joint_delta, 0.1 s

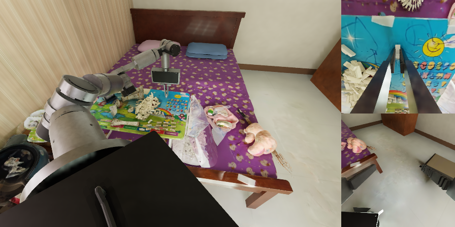R joints 79 -68 -61 -148 36 87 3, 406 -391 92, 81 2 -59, 4 -100 1, 92. L joints -136 -45 117 -64 -50 97 -44, 561 671 14, 3 2 -100, 71 -70 1, 8. Torso joints 389. Base. Head 52 44. Camera 119 43 580, 43 58 -69, 80 -60 0

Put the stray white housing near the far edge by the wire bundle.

L492501500498500510500492 B500500500 E499500
